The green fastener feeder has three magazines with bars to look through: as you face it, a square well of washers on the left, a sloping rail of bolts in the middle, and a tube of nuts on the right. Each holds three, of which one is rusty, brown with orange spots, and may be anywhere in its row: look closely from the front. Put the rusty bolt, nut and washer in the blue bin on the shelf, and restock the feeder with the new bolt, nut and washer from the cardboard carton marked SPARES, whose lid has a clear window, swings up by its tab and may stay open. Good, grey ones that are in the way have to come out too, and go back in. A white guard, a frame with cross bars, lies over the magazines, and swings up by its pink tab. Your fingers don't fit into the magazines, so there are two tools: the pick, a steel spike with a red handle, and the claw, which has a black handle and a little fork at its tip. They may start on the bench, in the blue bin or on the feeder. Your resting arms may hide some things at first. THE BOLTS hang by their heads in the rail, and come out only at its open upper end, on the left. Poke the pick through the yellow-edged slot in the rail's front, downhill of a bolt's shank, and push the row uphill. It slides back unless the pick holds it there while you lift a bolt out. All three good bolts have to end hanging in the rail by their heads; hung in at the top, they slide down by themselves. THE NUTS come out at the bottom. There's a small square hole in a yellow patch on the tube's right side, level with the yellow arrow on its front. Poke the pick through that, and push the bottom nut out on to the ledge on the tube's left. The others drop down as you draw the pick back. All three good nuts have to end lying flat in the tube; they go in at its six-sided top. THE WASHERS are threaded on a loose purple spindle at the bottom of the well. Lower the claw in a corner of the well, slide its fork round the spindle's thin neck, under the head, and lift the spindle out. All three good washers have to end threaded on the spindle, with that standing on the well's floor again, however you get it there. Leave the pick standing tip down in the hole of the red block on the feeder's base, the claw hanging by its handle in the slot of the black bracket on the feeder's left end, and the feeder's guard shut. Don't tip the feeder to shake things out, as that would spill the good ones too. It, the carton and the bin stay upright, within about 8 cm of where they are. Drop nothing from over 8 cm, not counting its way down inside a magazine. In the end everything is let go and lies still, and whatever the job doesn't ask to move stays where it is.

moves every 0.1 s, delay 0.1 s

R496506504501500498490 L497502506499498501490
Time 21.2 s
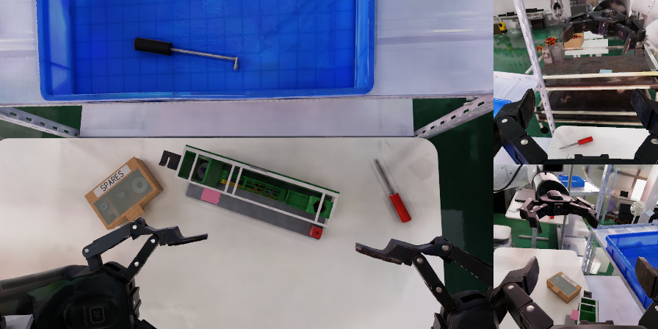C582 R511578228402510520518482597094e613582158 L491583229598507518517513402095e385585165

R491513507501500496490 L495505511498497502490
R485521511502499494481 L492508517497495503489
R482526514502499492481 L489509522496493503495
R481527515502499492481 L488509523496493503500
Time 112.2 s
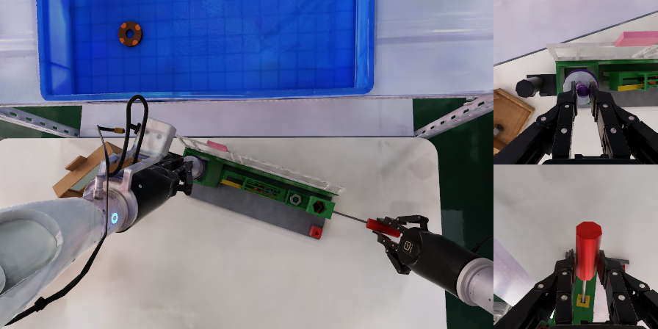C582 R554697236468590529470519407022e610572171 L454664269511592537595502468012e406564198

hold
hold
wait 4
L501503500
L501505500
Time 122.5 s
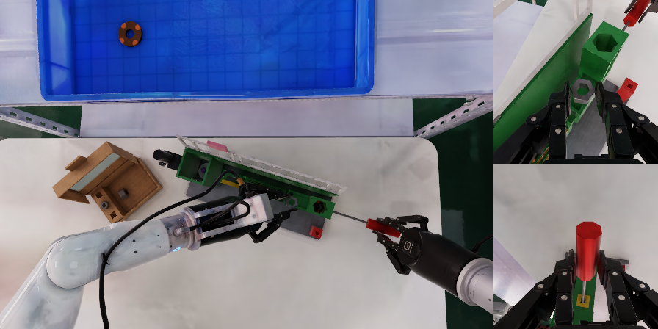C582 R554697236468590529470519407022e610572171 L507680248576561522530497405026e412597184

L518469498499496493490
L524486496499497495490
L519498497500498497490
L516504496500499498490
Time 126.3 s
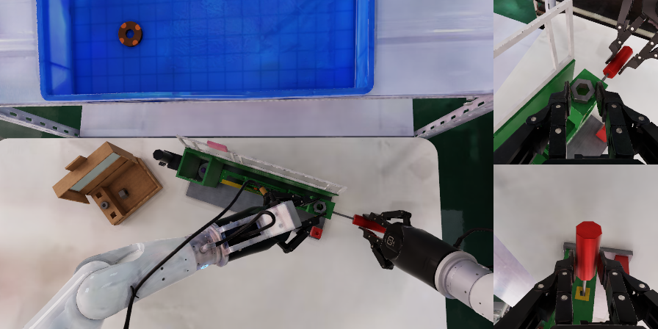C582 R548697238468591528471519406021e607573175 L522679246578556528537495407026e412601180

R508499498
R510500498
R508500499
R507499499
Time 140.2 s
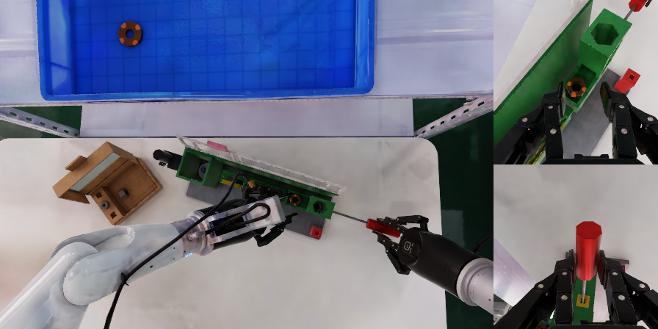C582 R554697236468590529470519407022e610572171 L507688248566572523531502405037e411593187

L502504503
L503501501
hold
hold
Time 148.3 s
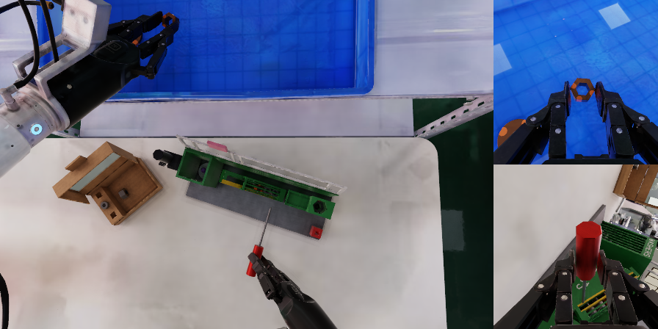C582 R484702217437548561449415515021e585615141 L457628324543551575586503449026e406570196

R496498503 L503504503
R497497502 L503502502
R497497501 L502500501
R497497501 L502499500
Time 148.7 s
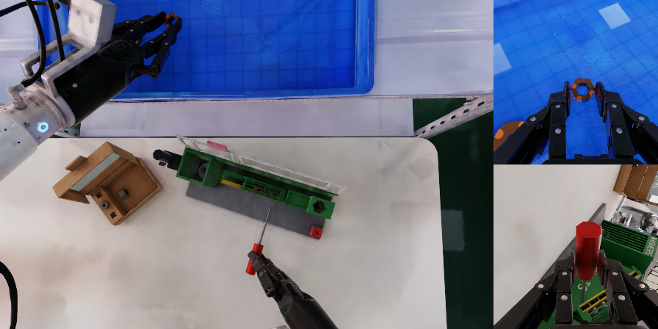C582 R484702218437548561451415516021e584616142 L457630325543551575586503449026e408571197

R497497501
R497497501
R497497501
R497497501
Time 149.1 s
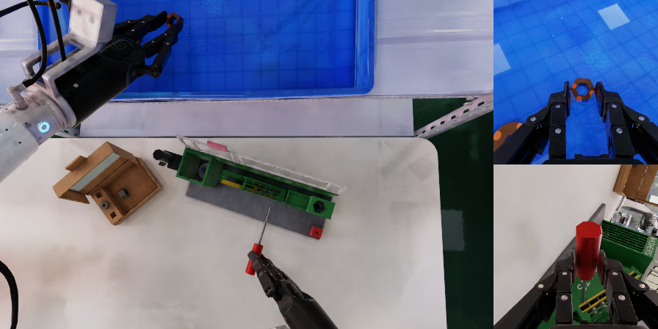C582 R484702218437548561451415516022e584616142 L458630325543550575586502449026e408571197

R498497501
R498497501
R498498501
R498498501
R498497501
R497497501
R497497501
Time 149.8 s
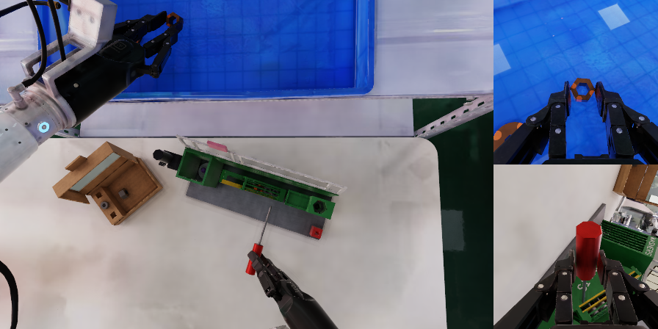C582 R484702218437548561451414516022e584616142 L458630325543550575586502449026e408571197

R498498501
R497497501
R497497501
R498497503 L500500500500499500517
R500497505 L500500500500499500517
R502497508 L500500500500501501514
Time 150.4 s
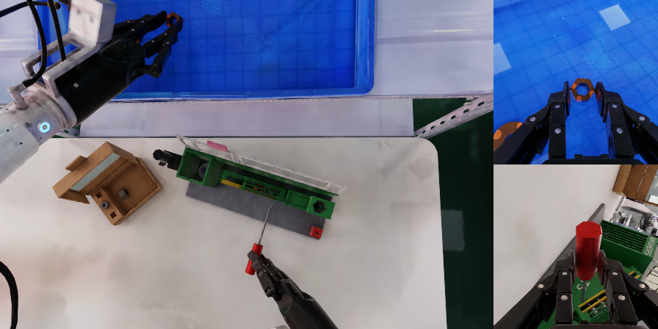C582 R484702218437548562451414516021e584616142 L458630325543550575586502450032e407571197

R503499509 L499501500500501501505
R502499509
R501498509 L503498501
R500498506 L501491496
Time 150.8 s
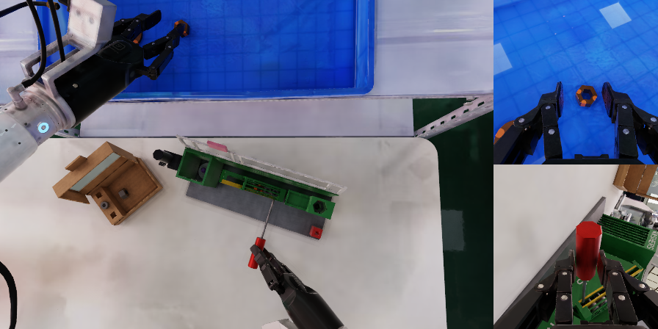C582 R485702222437548562451414517022e585615144 L457630325542551575586503449041e407570197

R500498505 L498484492
R499499502 L490477485499500500500
L486474479498499500500
R498499500 L486475480
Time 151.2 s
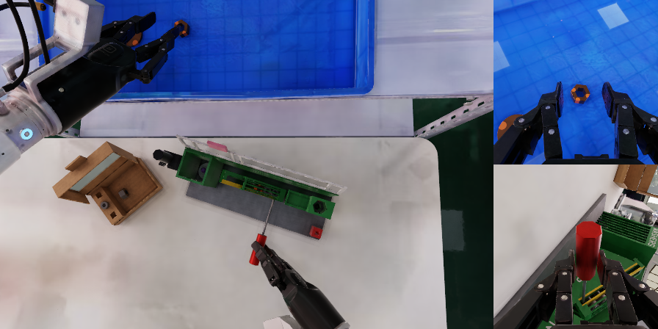C582 R486702223437548562451414516022e585614146 L456624320543552574586500450041e401568194

R498498500 L484481476497499500500
R498498500 L482488471493498499500
R497498500 L480488469493498499500
R497497500 L487490481496499500500
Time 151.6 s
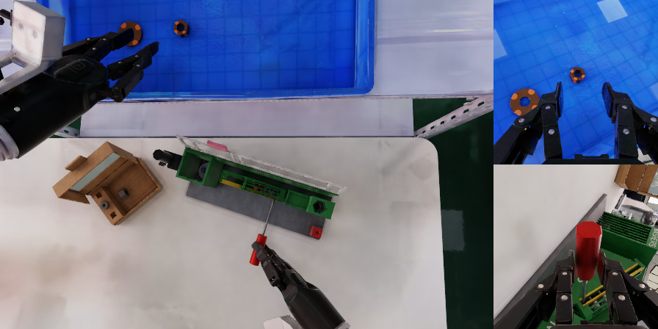C582 R486702223437548562451414516022e585614146 L450618310542556571588496452041e393562188

R498497500 L487494479495499500500
R498498500 L486496472493498499500
L482495467493497498500
R498499501 L487495477495497499500
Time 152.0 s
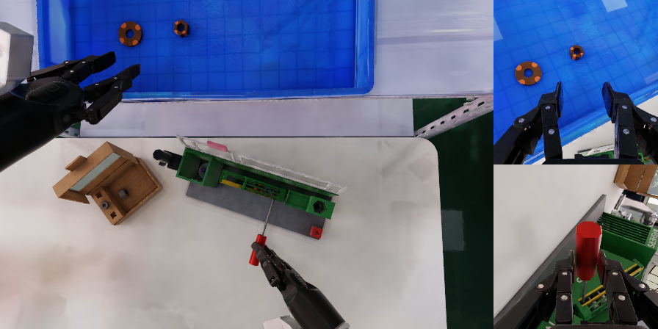C582 R486702223437548562451414516021e585614146 L444616300541561567589491455041e388558183

R498498501 L487501477494497500500
R497497500 L486505472492496500500
R497497500 L482507467491495499500
R497498500 L488504480495497500500
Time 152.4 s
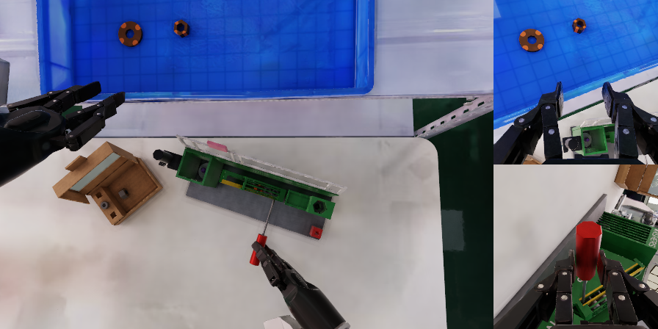C582 R486702223437548562451414516022e585614146 L439617289538568563591485461041e384555179

R498498500 L488511484495496500500
R498498500 L487521482492494500500
R498498500 L483528477490493501500
R498498500 L490518485494496501500
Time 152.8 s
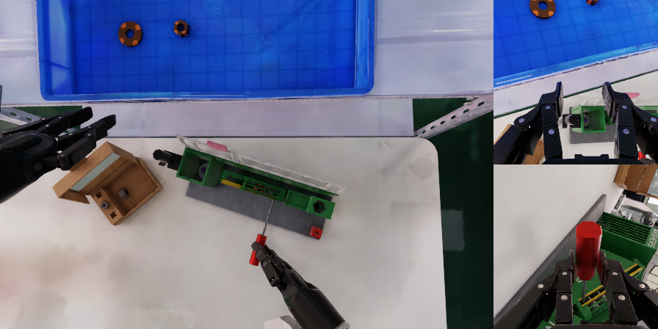C582 R486702223437548562451414516022e585614146 L433623282533574559594481470041e382554176

R498498500 L491520490495496501500
R498498500 L489528490494494501500
R498499500 L487536488492493502500
R498499500 L492525491494495501500
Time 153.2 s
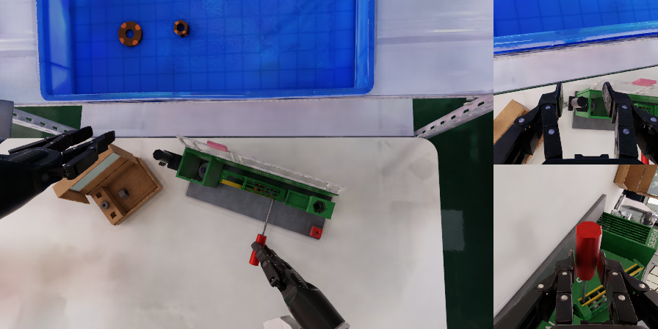C582 R486702223437548562451414516022e585614146 L428633277527579555596481480041e382555175

R498498500 L494525493495495501500
R497497500 L491530493495493501500
R497497500 L490537490493493502500
R498498500 L494526492495495502500
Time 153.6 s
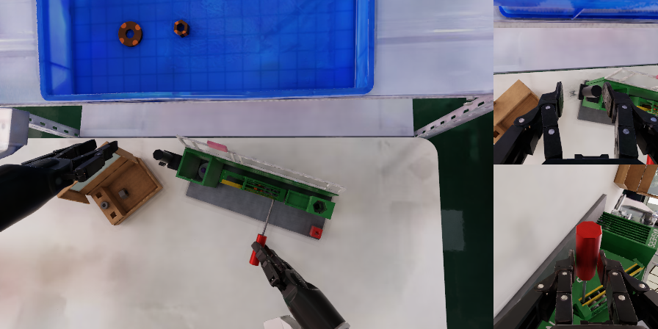C582 R486702223437548562451414516022e585614146 L423646274520584550598481492041e382557176

R498499500 L494526493496495502500
R498499500 L493530492496494502500
R498498500 L491537488494493502500
R497497500 L495526491496495501500
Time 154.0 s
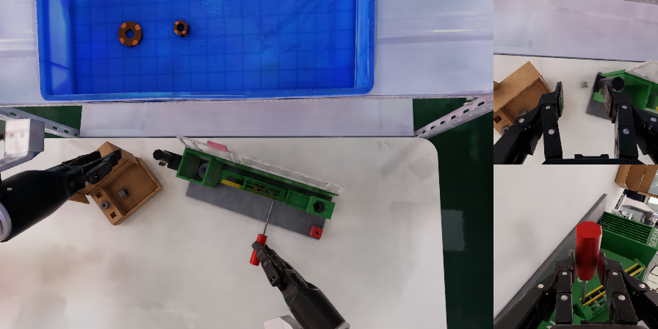C582 R486702223437548562451415516022e585614146 L419655272514587547599484502041e384560177

R497498500 L495526492496495501500
R498498500 L493530491496493502500
R498498500 L491537487495492503500
R498498500 L495527490497495502500
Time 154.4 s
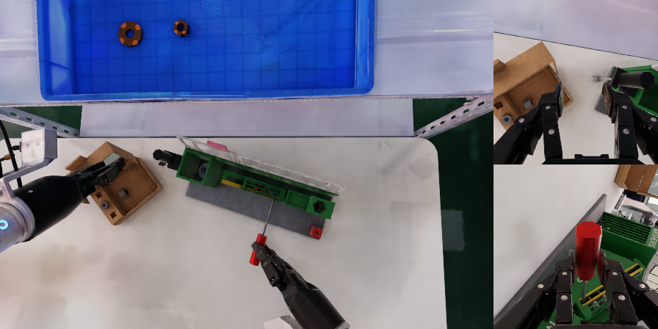C582 R486701223437548562451414516022e585614146 L415668268506590543598487515041e385564179

R498499501 L496526490497496502500
R498498500 L492529490497493503500
R497497500 L491536486497492503500
R497498500 L495526490498496502500e506516501
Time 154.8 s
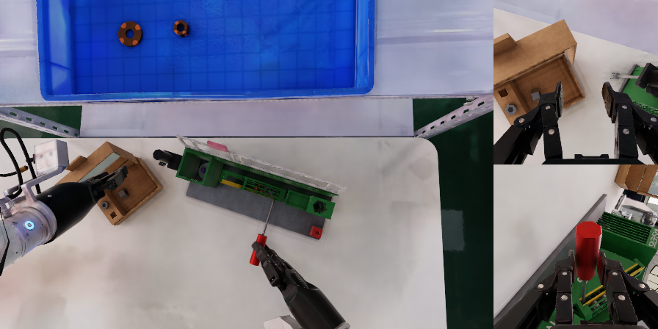C582 R486702223437548562451414516022e585614146 L411677265499591541597490524041e387568180

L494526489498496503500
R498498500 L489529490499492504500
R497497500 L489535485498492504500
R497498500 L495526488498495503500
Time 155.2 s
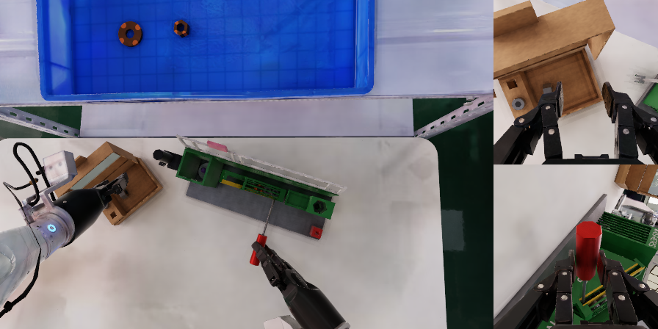C582 R486702223437548562451414516022e585614146 L407688262491592539594495534041e389574179

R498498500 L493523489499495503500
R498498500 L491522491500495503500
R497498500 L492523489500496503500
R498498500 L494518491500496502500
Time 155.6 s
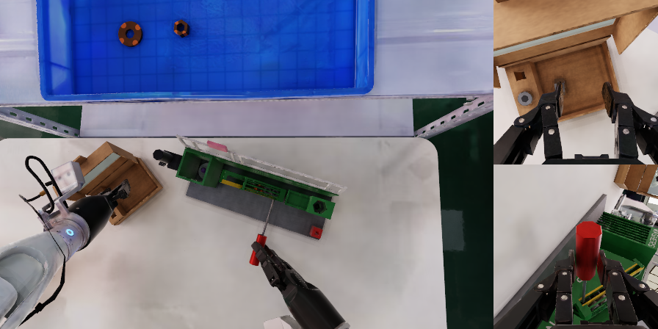C582 R486702223437548562451414516022e585614146 L403697258484591538591499541041e391579179

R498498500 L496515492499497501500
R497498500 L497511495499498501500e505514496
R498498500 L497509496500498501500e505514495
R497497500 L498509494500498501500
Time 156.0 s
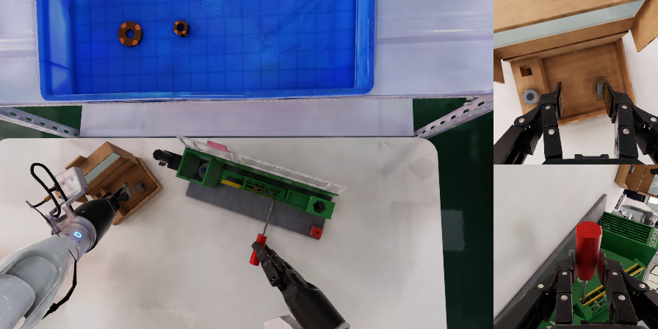C582 R486702223437548562451414516022e585614146 L400702257481590538589500545041e393583178

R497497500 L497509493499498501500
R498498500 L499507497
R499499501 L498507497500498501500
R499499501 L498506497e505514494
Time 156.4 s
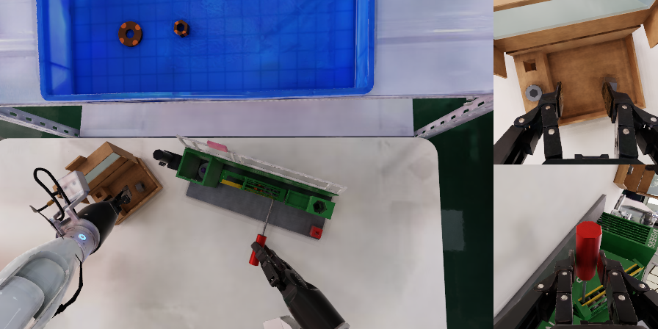C582 R486702223437548562451414516022e585614146 L399704255479590537588501547041e394586177

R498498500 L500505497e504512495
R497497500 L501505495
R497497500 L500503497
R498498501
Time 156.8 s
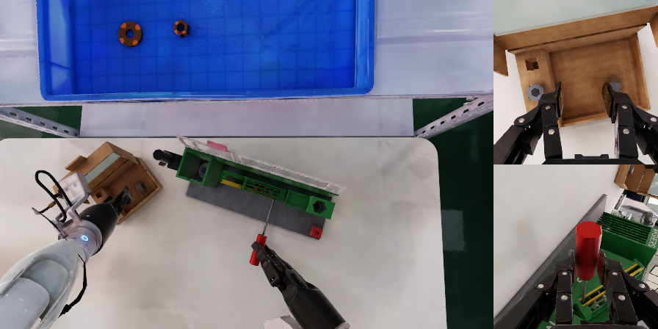C582 R486702223437548562451414516022e585614146 L399706254478590537588502548041e395589175

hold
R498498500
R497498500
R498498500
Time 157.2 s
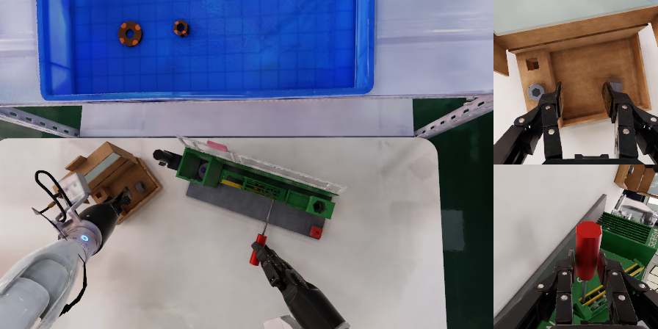C582 R486702223437548562451414516022e585614146 L398706254478590537588502548041e395589176

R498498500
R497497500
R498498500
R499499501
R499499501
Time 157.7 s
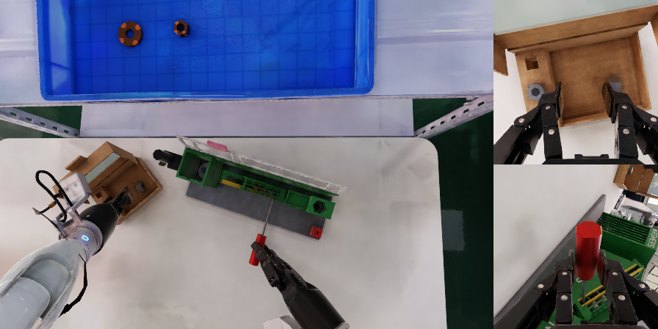C582 R486702223437548562451414516022e585614146 L399706254478590537588502548041e395589176

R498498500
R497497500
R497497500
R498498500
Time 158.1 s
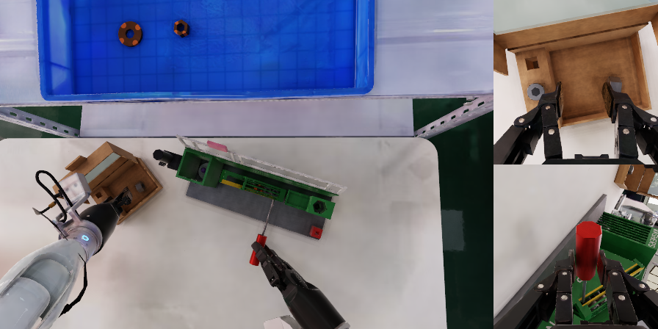C582 R486702223437548562451414516022e585614146 L399706254478590537588502548041e395589176

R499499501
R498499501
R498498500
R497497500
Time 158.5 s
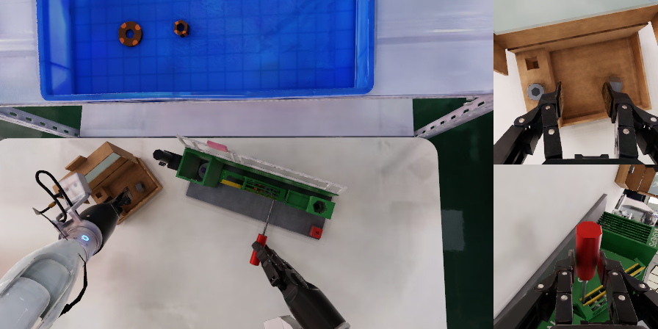C582 R486702223437548562451414516022e585614146 L399706254478590537588502548041e395589176

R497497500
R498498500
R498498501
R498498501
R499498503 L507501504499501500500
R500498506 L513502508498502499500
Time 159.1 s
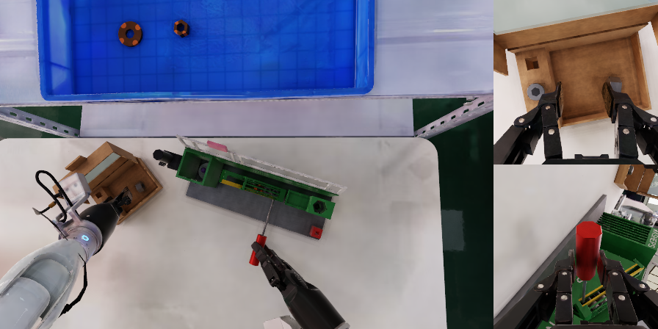C582 R486702223437548562451414516022e585614146 L399706254478591536588503548041e396589177

R500498508 L520505512497503498500
R500498508 L519509513497503498500
R497497505 L513512510
R493496503 L506514505
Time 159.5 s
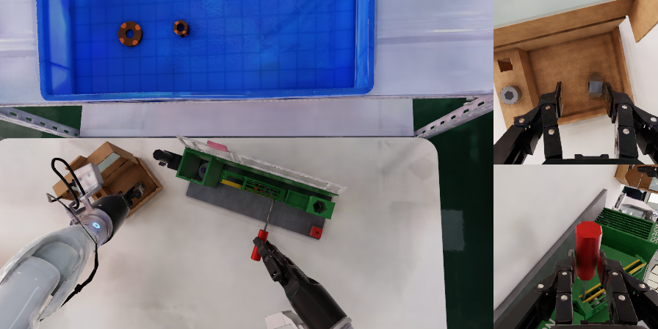C582 R487702226437548562451414516022e585614148 L405709258481592534590502544041e400590181

R488493503 L501512500
R484490504 L500509498
R480488504 L498504498
R478487504 L496502497
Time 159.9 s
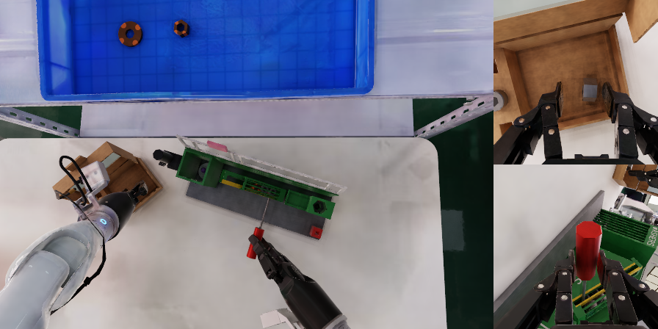C582 R484700227438548562450415516021e584615147 L406712259481592534590502544041e403591182

R478487505 L495500496
R479487504 L494498496
R480487504 L494498496
R480488504 L493498495
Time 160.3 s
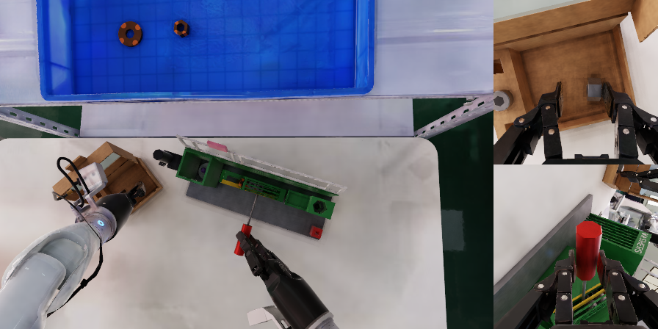C582 R477696229438548562450415515021e581616146 L405712258481592534590502544041e402591181

R485491503 L492499495
R488493502 L492499495
R493495500 L494498496500501500500
R494495500 L498497498
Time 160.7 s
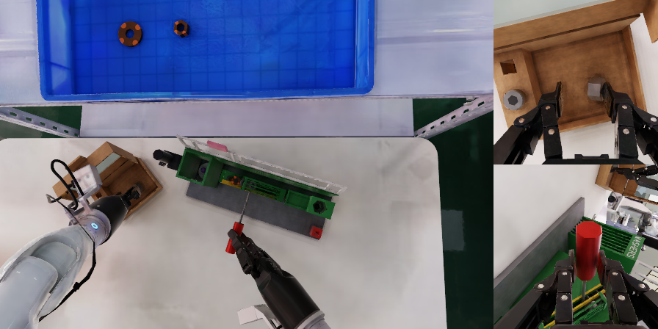C582 R473694230438548562450415516021e579617145 L402711257481592534590502544041e399590180

R495495501 L499495498502506500500
R496496501 L500494498503510500500e486499483
R496496501 L497495496503513501500
R496496501 L498497496504515501500
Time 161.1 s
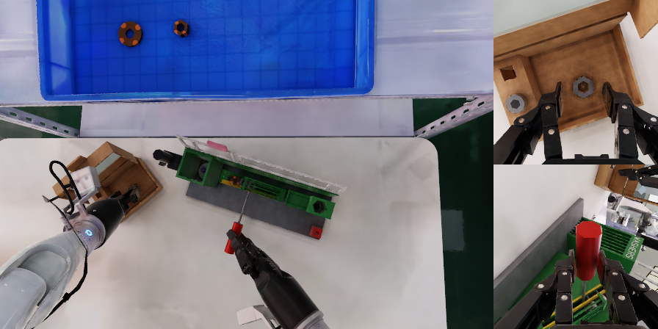C582 R473694230437548561451415517021e579617145 L403709257485591538594501534041e395589176

R496496501 L500497496504517501500
R496496501 L499498494504517501500
R497496501 L499498495504516501500
R498498500 L499498495504516501500
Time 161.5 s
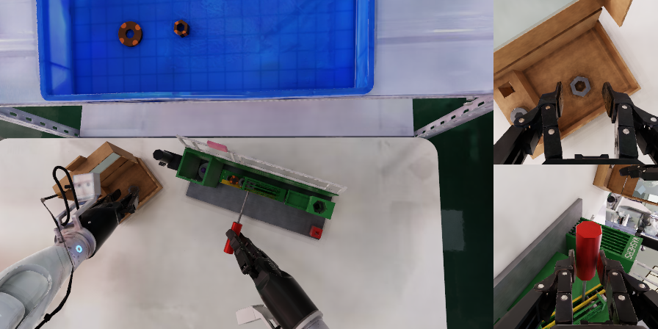C582 R472693230437548562451414516021e579618146 L404707256495588546600501510041e388586169

R499499500 L499497496504515501500
L497497496504513501500
L496498497503509501500
L496499497502505500500
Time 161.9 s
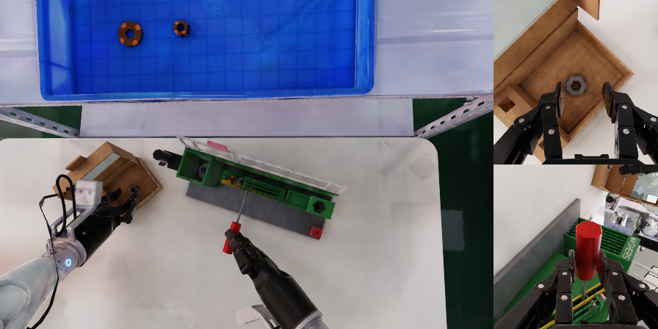C582 R472693231437547562451414516021e578618146 L405706255504586551599502488041e384583164

L498500498
L497500498
L498500499
L498501499
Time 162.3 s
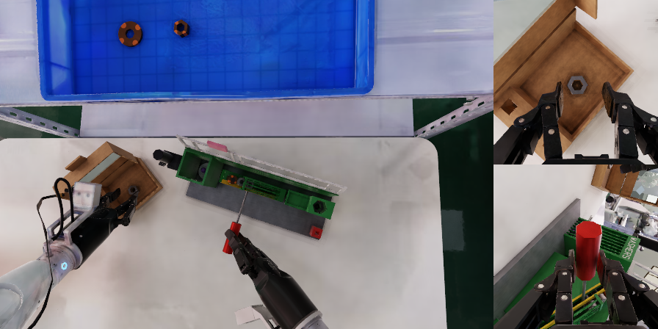C582 R472693231437547562451414516021e578618146 L405706255506585552599502485041e383582163

L499501499
hold
hold
hold
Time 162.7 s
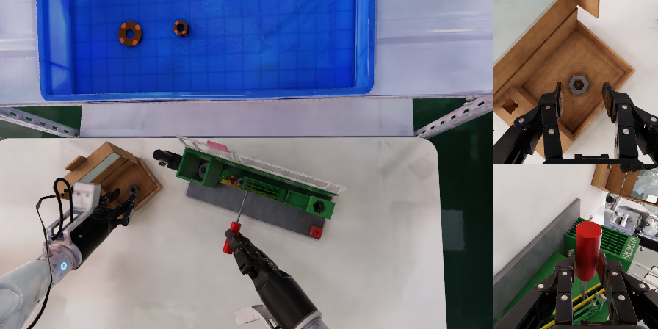C582 R472693231437547562451414516021e578618146 L404706255506585552599502485041e383582164

L499505501499502500500
L499511503
L497515507500501500500
L500518507501503500500
L500516504
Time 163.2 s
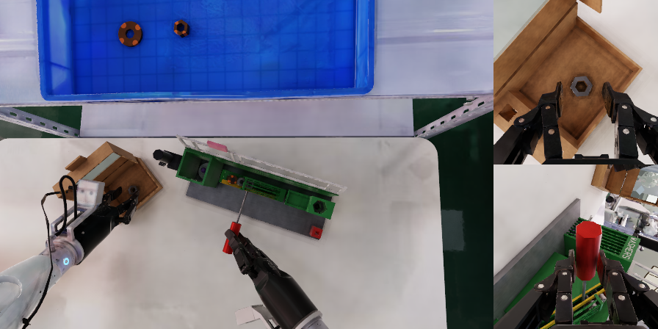C582 R472693231437547562451414516021e578618146 L404711256508585552598503481041e385584166

L500512501
L501506500
hold
L500500500500499500490
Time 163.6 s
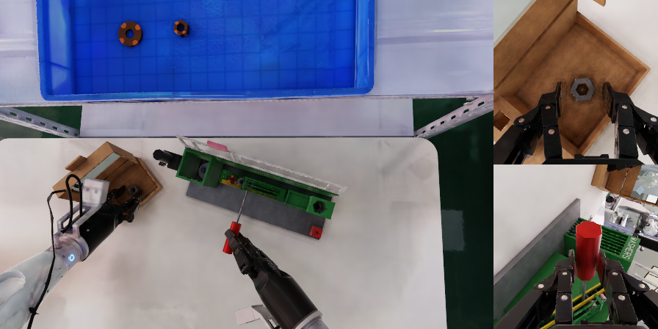C582 R472693231437547562451414516021e578618146 L404714257508585552598502481041e388587167

L499500500500499500490
L501500500500501500481
L501499501500501500481
L499500500500500500481
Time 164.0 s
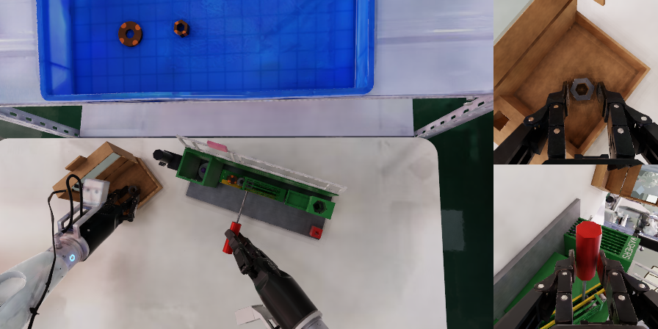C582 R472693231437547562451414516021e578618146 L404714257508585552598502481028e388587167

L500500500500500500482
L500500500500499500490
L500500500500499500490
L501495500500501500490
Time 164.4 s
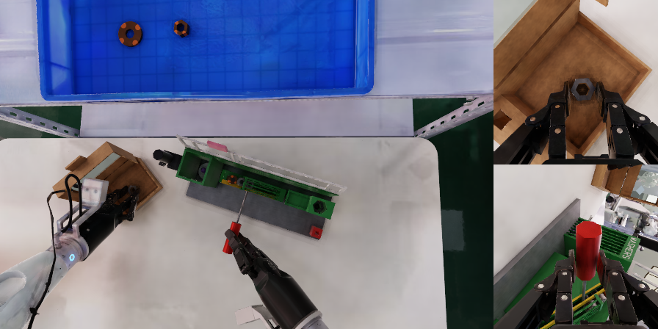C582 R472693231437547562451414516021e578618146 L403714257507585552598502482027e387586167

L501490500
L507481500500503500490
L515475500500506500490
L525477501500509499490
